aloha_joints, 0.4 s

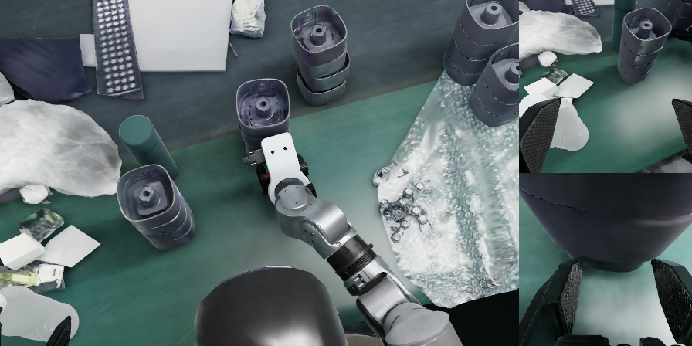R joints -33 -3 16 8 31 43 -34, 382 -66 29, 80 1 -60, 2 -100 1, 49. L joints 35 64 101 -37 -58 85 -63, 165 277 272, 76 -31 -57, -37 -93 0, 82. Camera 2 -12 919, 38 -2 -93, -25 -97 -8
[0.612, 1.117, 1.766, -0.649, -1.009, 1.484, -1.106, 1.00, -0.570, -0.061, 0.279, 0.141, 0.540, 0.753, -0.595, 0.59]

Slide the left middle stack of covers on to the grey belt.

[0.612, 1.117, 1.766, -0.649, -1.009, 1.484, -1.106, 1.00, -0.885, -0.078, 0.209, 0.677, 0.493, 0.562, -0.385, 0.48]
